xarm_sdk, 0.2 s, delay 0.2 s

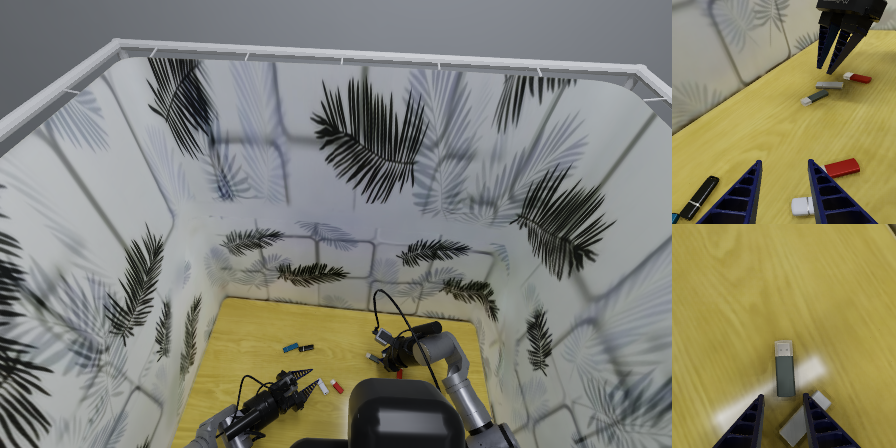R 440 -88 60, 27 50 -83, 87 -48 -1, 30. L 352 140 99, 62 -76 -22, -79 -59 -18, 36. Camera -49 74 1251, 68 1 -73, 3 -100 2
right.set_servo_cartesian([440.3, -87.9, 59.7, -179.4, -34.4, 60.7])
right.set_gripper_position(247)
left.set_servo_cartesian([351.6, 139.7, 99.2, -139.5, -73.5, -92.3])
left.set_gripper_position(297)

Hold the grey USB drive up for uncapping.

right.set_servo_cartesian([441.4, -87.0, 52.2, -179.6, -35.2, 61.8])
right.set_gripper_position(235)
left.set_servo_cartesian([359.0, 133.5, 98.0, -137.2, -73.2, -98.0])
left.set_gripper_position(295)
